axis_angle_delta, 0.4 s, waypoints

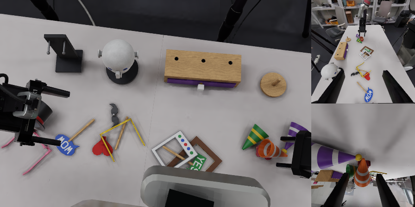R 254 -328 57, 8 58 -81, -99 13 0, 62. L 230 224 304, 2 -85 -52, -100 -2 -1, 88. Camera 129 11 934, 24 3 -97, 13 -99 0

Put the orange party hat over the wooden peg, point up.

right position: 0.1 1.1 -1.4; rotation: 0.52 0.24 -0.82 0.5; gripper: 5.2
